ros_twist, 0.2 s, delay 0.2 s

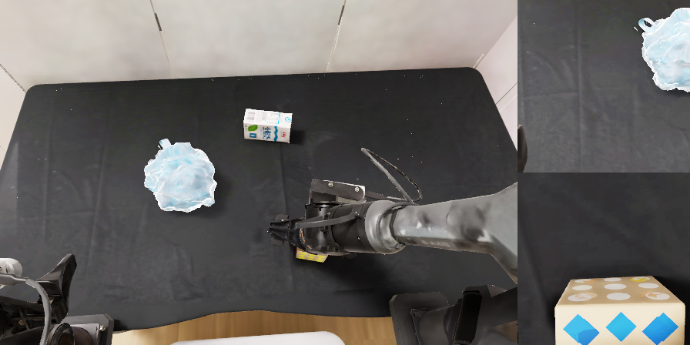R 176 -109 43, 24 -8 -97, -25 -97 2, 99. L 95 293 247, 79 -4 -61, -3 -100 2, 99. Camera -6 3 684, 45 -2 -89, -5 -100 0

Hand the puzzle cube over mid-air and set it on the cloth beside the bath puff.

right_twist: {linear: {x: 0.002, y: -0.006, z: -0.002}, angular: {x: -0.01, y: 0.02, z: -0.03}}
right_gripper: {position: 0.025}
left_twist: {linear: {x: 0.000, y: 0.000, z: 0.000}, angular: {x: 0.00, y: 0.00, z: 0.00}}
left_gripper: {position: 0.099}
